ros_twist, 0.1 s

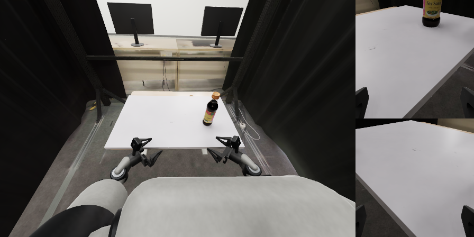R 374 -153 62, 66 74 -14, 74 -67 0, 89. L 364 150 62, 66 -74 -13, -74 -67 0, 89. Base. Camera 68 55 571, 69 -3 -72, -2 -100 3

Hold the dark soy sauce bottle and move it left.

right_twist: {linear: {x: 0.000, y: 0.000, z: 0.000}, angular: {x: 0.00, y: 0.00, z: 0.00}}
right_gripper: {position: 0.089}
left_twist: {linear: {x: 0.000, y: 0.000, z: 0.000}, angular: {x: 0.00, y: 0.00, z: 0.00}}
left_gripper: {position: 0.089}
cmd_vel: {linear: {x: 0.044, y: 0.022}, angular: {z: 0.00}}
